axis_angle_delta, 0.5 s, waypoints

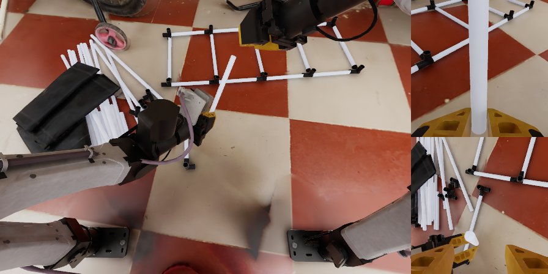R 406 -91 281, 32 57 -76, 33 -82 -47, 41. L 328 -2 117, 65 -65 -38, -68 -73 8, 11. Camera 71 -4 558, 39 2 -92, 1 -100 -2

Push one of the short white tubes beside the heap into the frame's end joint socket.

right position: 0.0 0.0 0.0; gripper: 4.1
left position: 0.1 -0.5 -1.9; rotation: 0.33 -0.43 -0.84 7.6; gripper: 0.0
